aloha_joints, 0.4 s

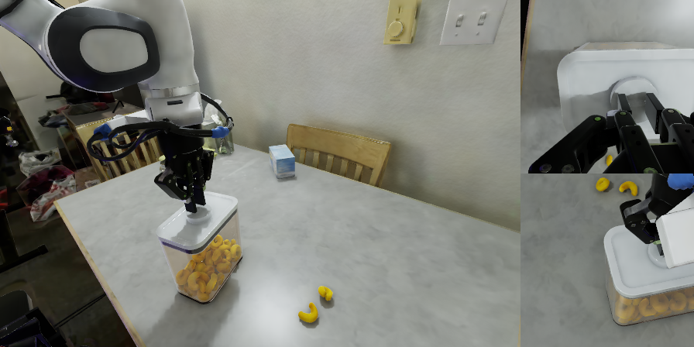R joints -13 2 6 -135 -1 137 64, 495 -55 191, -1 0 -100, 95 30 -1, 23. Camera 295 -442 464, 62 63 -47, 68 -73 -7
[-0.224, 0.032, 0.113, -2.362, -0.009, 2.384, 1.121, 0.26]

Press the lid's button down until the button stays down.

[-0.225, 0.063, 0.112, -2.371, -0.012, 2.435, 1.120, 0.00]
